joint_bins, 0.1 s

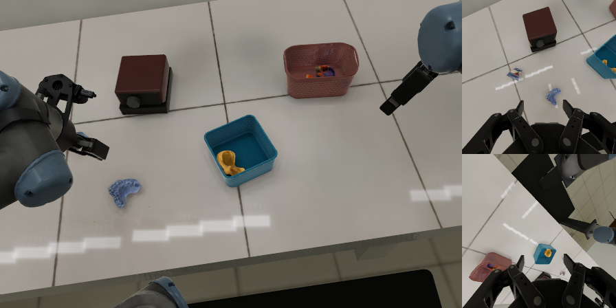R joints -81 -83 -105 -83 115 141, 430 -251 301, -9 42 -90, -72 60 35, 87. L joints -57 -71 -133 -52 82 46, 415 366 186, 28 2 -96, -24 -97 -9, 88. Camera -1 3 866, 51 6 -86, 1 -100 -6

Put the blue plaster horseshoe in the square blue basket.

128 128 128 128 128 128 255 125 122 121 138 132 130 255
